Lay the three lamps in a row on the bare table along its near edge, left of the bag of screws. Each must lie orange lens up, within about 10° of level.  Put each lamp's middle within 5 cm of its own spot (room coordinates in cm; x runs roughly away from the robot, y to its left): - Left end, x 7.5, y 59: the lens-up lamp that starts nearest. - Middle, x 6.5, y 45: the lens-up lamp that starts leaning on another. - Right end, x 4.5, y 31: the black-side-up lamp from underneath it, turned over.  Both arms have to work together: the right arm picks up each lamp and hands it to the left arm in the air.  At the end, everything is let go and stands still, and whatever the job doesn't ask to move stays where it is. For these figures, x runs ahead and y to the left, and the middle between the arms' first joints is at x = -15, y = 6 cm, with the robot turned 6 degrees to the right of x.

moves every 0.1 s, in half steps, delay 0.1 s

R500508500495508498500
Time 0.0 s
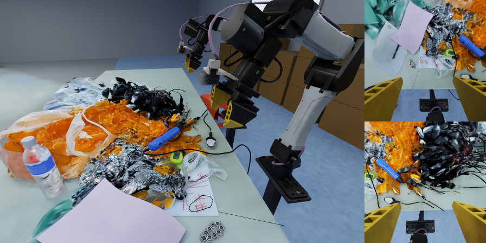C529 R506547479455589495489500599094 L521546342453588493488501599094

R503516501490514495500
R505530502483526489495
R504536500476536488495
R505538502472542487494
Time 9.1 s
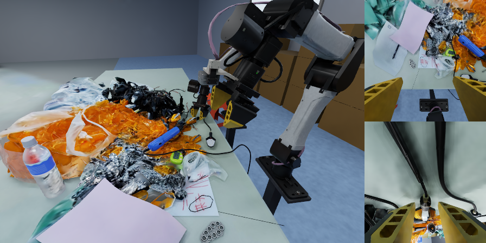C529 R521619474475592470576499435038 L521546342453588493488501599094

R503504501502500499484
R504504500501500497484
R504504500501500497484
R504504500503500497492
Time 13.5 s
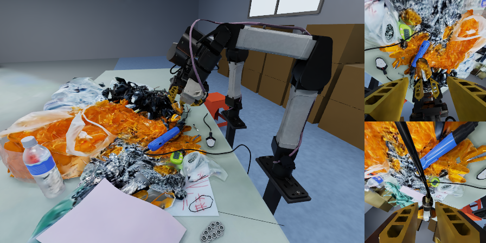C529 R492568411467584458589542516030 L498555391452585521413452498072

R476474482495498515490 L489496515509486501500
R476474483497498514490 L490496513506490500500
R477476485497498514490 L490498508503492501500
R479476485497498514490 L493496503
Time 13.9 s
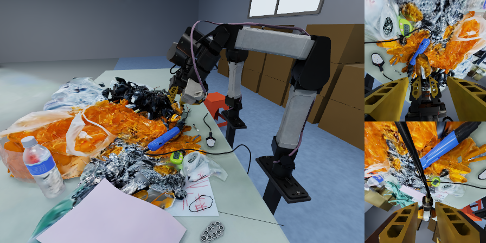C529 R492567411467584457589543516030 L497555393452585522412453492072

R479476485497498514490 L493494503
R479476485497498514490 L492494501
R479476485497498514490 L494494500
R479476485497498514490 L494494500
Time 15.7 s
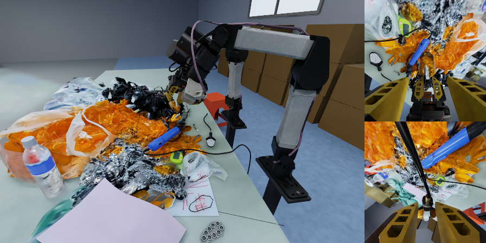C529 R489565409462581456586549517030 L497555393451585521413452490072

hold
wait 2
L492508507
L486518514
L479530519
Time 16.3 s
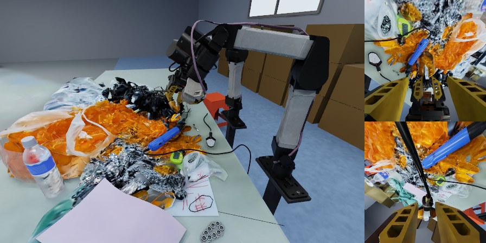C529 R489564409462581456586549517030 L496555393450584521413451490072

L479536517
L482540514
L486534508
L490530506
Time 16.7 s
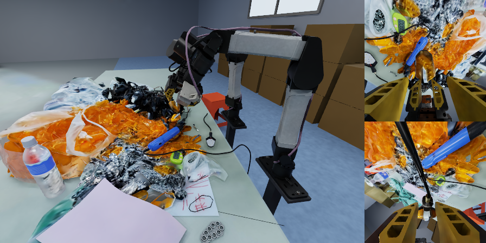C529 R489564409462581456586549517030 L493558396450584521413451490072

L491528504
L493530503
L493530503
L493532503
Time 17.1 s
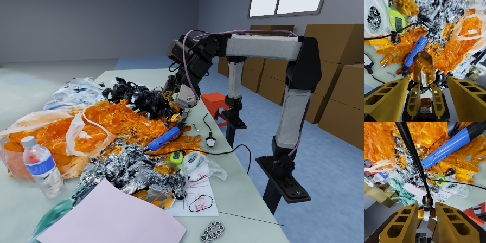C529 R489564409462581456586549517030 L491560397449583522414450490072

L494532502
L496526501
L501522502
L503516501
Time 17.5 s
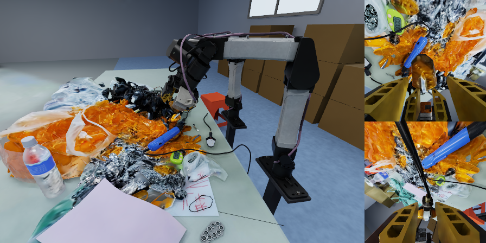C529 R489564409462581456586549517030 L490563398449583521414450490072

L504516500
L504516499
L506516498
L506516498
L506516498
L506516498
L506516498
L506518498
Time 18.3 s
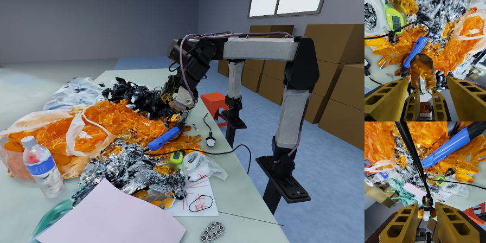C529 R489564409462581456586549517030 L490563398449583522414450490072

L504514499
L502508499
L502504499
L502504499
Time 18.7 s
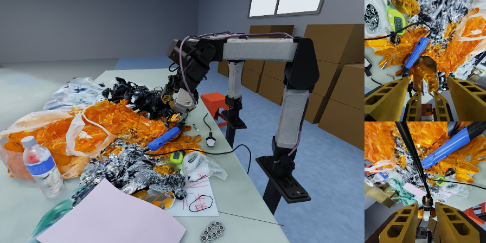C529 R489564409462581456586549517030 L490564398450584521413451490072

L502504499
L502504499
L502506499
L502506499
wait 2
L500500500502500499492
L500500500502500499492
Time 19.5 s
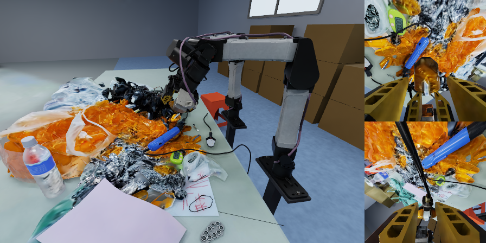C529 R489564409462581456586549517030 L490565398450584521413451490070

L500500500502500499484
L500500500502500499484
L500500500502500499484
L500500500502500499484
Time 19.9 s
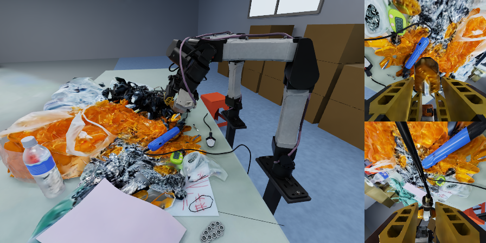C529 R489564409462581456585549517030 L490565398450584521413452490050

L500500500502502499484
L501500502502502499484
L501500502500502500492
L501500502500500500492
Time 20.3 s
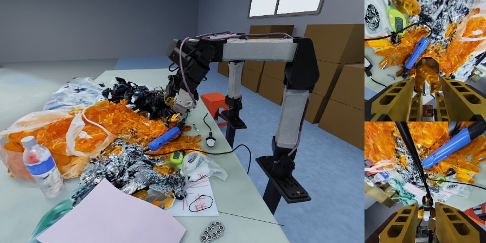C529 R489564409462581456585549516030 L490565398450584521413451490049

L501500502500500500492
hold
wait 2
R503502501501500497528
R503502501501500497528
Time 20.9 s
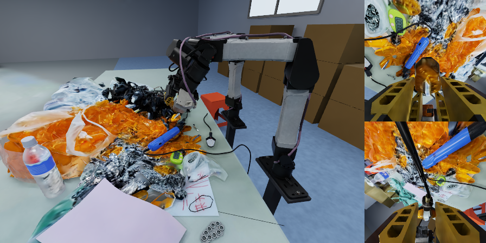C529 R489564409462581456585550516034 L490565398450584521413452490049

R503502501501500497518
R503506501
R503508501
R503508501
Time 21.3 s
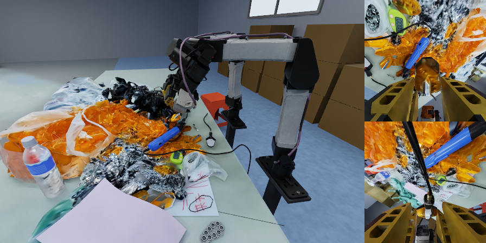C529 R489563409461581455585550516056 L490565398451584521413452490049

R507496512
R511482524
R520464546504498499500
R526448563505494502500
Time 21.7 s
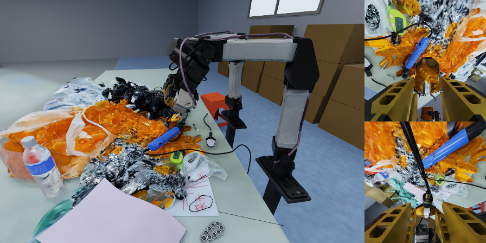C529 R489563410462582456586549517056 L490565398451584521413452490049

R524454557505494502500
R519476548514484508500 L497502482493506498490
R513504540523472510500 L494506464487510499490
R504528539530466510500 L493512438475520497490
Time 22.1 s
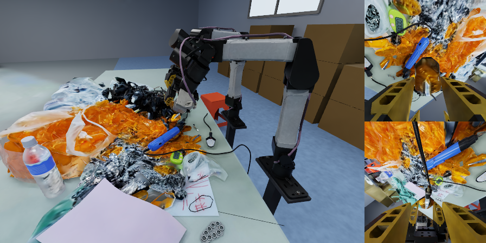C529 R491556417461581457583551522056 L490565397451585521413452491049

R498536539532466511500 L494512417468526495490
R499534530529472508500 L497506432471526496490
R499542530531472507500 L501502431470532494490
R496550534533470507500 L504498428467536493490
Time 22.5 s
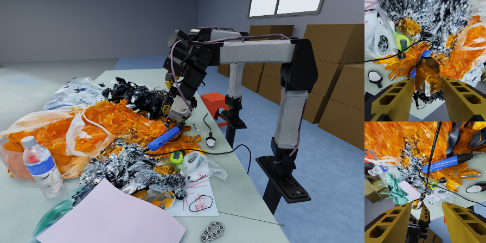C529 R491557420462583460574554541056 L489569385456589514411455503049

R495550532529476504500 L504498438472532494490
R494554534532474505500 L509500428471534492490
R494556534534472504500 L513504424470538488490
R493554533531476503500 L511500436475534490490
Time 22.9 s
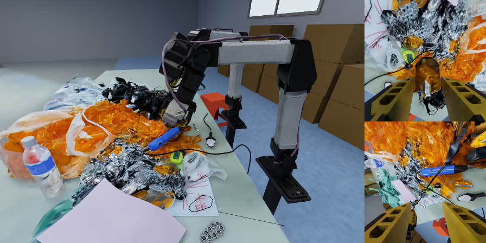C529 R491560422462585464564552557056 L489570375461592509410460520049

R492554535533474502500 L516500430474536489490
R493554537533470502500 L522502425473540487490
R494552534530474501500 L520500436478536487490
R497554536532472500500 L524500429477538485490
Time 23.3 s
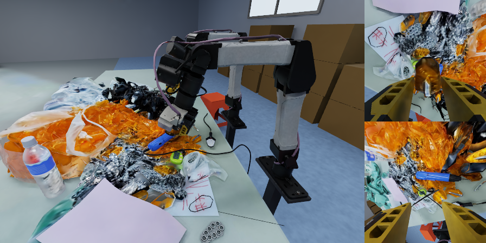C529 R490564425463588469552547571056 L491572364467594504412468536049

R497556536534470500500 L529502426478542483490
R498552533530474499500 L528500440481538484490
R497554537531472497500 L534500433480538482490
R498554539533470498500 L537500430482542481490
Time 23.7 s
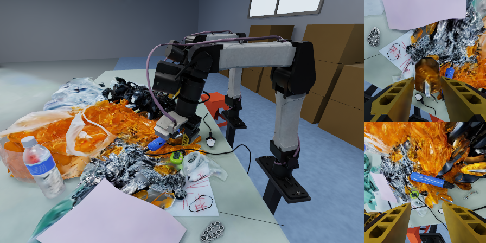C529 R489568428464590474540540583056 L493573353475597501417478551049

R499550537529474497500 L533498440485538482490
R502552538531472497500 L538500432485540482490
R502552538531470497500 L543504430484544481490
R501548536528474495500 L539502440486540482490
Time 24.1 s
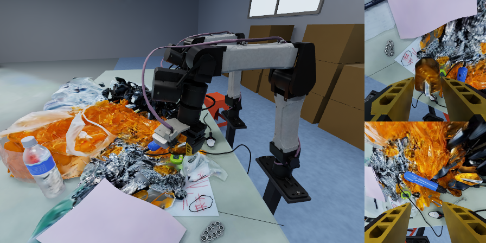C529 R488571431465591479526531592056 L497574343482598500425486564049

R501552536530472495500 L540504433486542482490
R502552538532470494500 L542506430486546482490
R503550535528472494500 L541504439489542483490
R504550537529472493505 L545508433489542483490
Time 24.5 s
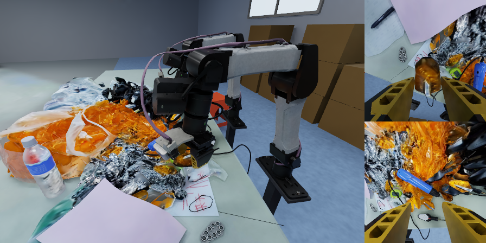C529 R488574434467593484511521597056 L503576332489599498436494577049

R504550539529468493505 L547510433489546483490
R506546536527472492500 L543510438492542484490
R506548538529470491500 L548518436491544482490
R506548538529470491500 L550526436492546479490
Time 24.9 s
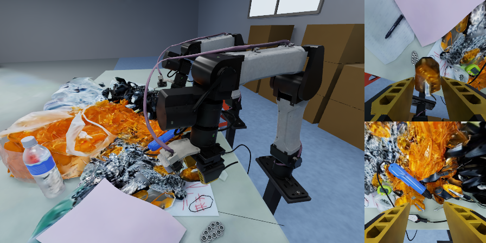C529 R487577437468594489496510599061 L508578322493600495450500586049

R510548537528472489500 L549526443493544481490
R511548539528470489500 L551528437493544481490
R511548539528470489500 L550530436491546482490
R511548539525472488500 L547530439492544484490
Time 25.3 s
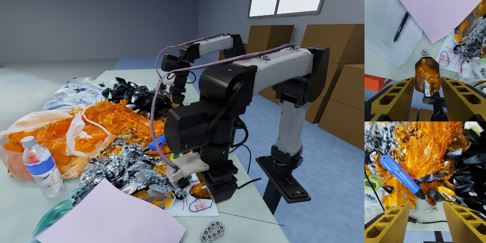C529 R487580440470595494481500598061 L514581312498600494466505594049

R511546539527470487500 L551532437492544484490
R511546539527468487500 L555534436492546484490
R512546536525470486500 L552532441494544483490
R513546538527470485500 L556530440494546483490
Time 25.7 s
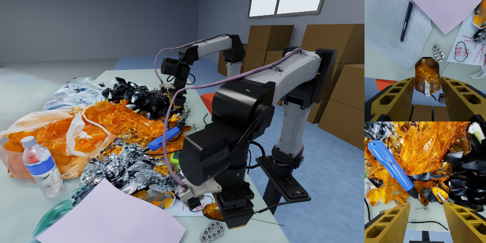C529 R488583443472596499465491593061 L522587303503600491483509598049

R513546538527468485500 L559528441494546483490
R514544537526470484500 L559530447495544482490
R515544539526470484500 L563530448497544480490
R516544541526468484500 L566528449497546480490
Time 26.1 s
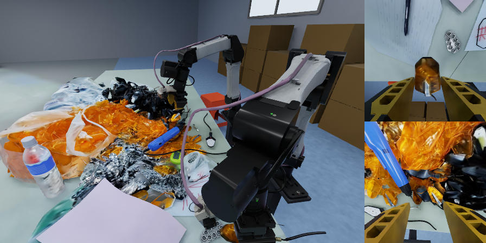C529 R488586446474597504451483585061 L531592294507599488501512599049

R520544540523470482500 L562528455497544482490
R520544540523470482500 L570530458501544480490
R519544538525468482500 L572528459500546478490
R518542536523470482500 L567524463501542480490
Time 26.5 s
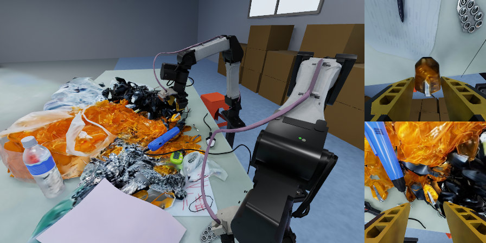C529 R488588449477597509437478575061 L540597286512598486520511597049

R518542536523468481500 L572528466503542480490
R519542538523468481500 L576530469505544479490
R519540538523470481500 L573530472505542479490
R521542537522470479500 L564538477505538481490
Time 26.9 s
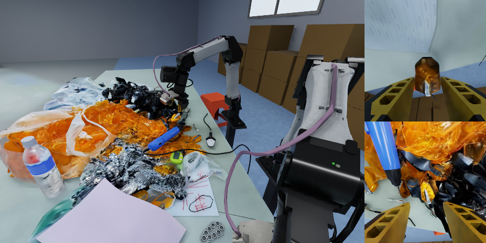C529 R489591452479597513425475562061 L551602281516598485536508593049

R520540535520472479500 L553544482506534483490
R519536531517480483500 L537538490505528485490
R519532527515486483500 L525540492504520488490
R518530523511490485500 L516538496502514493490
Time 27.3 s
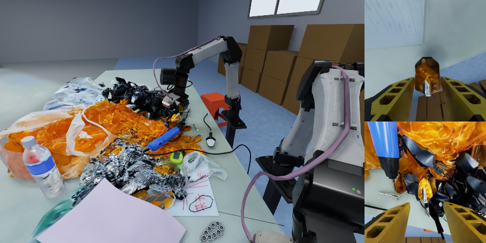C529 R489593455481597517417475549061 L558608278520597484549504587049

R518530523509492486500 L514540499502510493490
R519528521508496488500 L513532501502506495490
R519526521508498488500 L511526500502504495490
R520526518506500489500 L511520500502504495490
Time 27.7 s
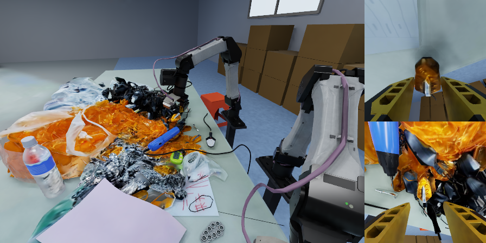C529 R489594456481597518414475545061 L559614278520597484552503585049

R517524517506502489500 L511520502502504495490
R517524517506502489500 L513522506504502494490
R517524517506502489500 L514520508504502494490
R517524517506502489500 L514520508504502494490
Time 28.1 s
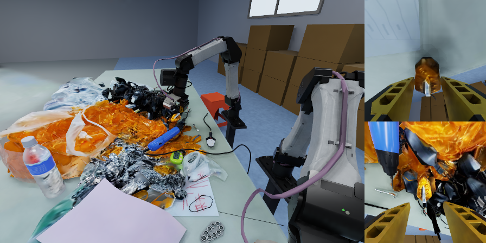C529 R489594456481596519414475544061 L559617277520597483552504585049

R519524516506504489500 L514520508504502494490
R519524516506504489500 L514514508504502494490
R517522515505504490500 L514510508504502494490
R517518515503502492500 L514506508504502494490
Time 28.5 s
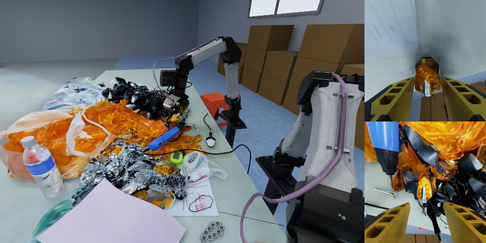C529 R490595456482596519413475544061 L559619277520597483552504585049

R516518513503502492500 L514504508504502494490
R516516513503502492500 L514504508504502494490
R513514510503502492500 L514504509504502494490
R513512510503502492500 L514504509506502493490
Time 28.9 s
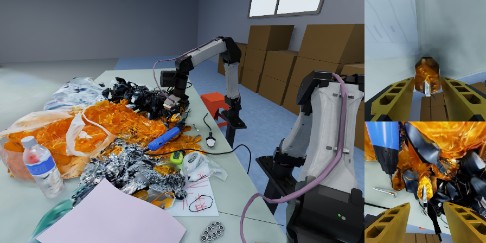C529 R490595456483597520413476544061 L559619277520597483552505585049

R513512510503502492500 L514504509506502493490
R513512510503502492500 L514502508506502493490
R513512510504502494500 L512502508504502494490
R511512511502502495500 L511502506504502494490
R510512509502502495500 L513502506504502494490
R512512508502502495500 L514502508504502494490
R512512508502502495500 L514502508504502494490
R512512508502502493500 L512502508504502494490
R512512508502502495500 L512502508504502494490
R512510508502502495500 L514502508506502493490
R511510506502502495500 L514502508506502493490
R511510506502502495500 L512502508504502494490
R511510506502502495500 L511502506504502494490
R509510507502502495500 L511502506504502494490
R509510507502502495500 L514502508504502494490
R509510507502502495500 L514502508504502494490
R509510507 L512502508504502494490
R509510507 L512502508504502494490
R509510507 L514502508506502493490
R508508505 L514502509506502493490
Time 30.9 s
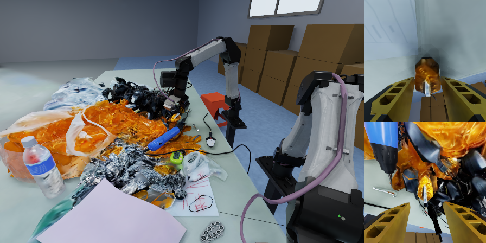C529 R490596457484597520413476544061 L559619277520596483552505585049

R506504504 L514502508504502494490
R503502503 L512502508504502494490
R503502503 L512502508504502494490
R503502501 L514502508504502494490
R504502500 L514502508504502494490
R503502501 L512502508506502493490
L513502510506502493490
L512502508504502494490
L511502506504502494490
L511502506504502494490
L512502508504502494490
R501512504 L511502506504502494530
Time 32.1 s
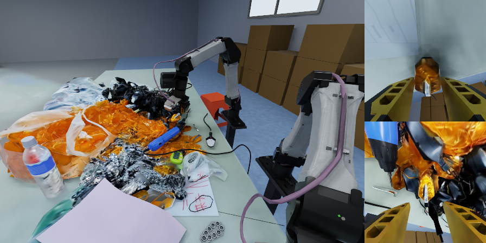C529 R491597458485597521413477544061 L559619277520596483552505585049

R498522507500498500500 L508500505504502494530
R494536511 L508500505504502494520
R485544512501496502500 L508500505504502494500
R480546510500496504500 L506486504504502494500
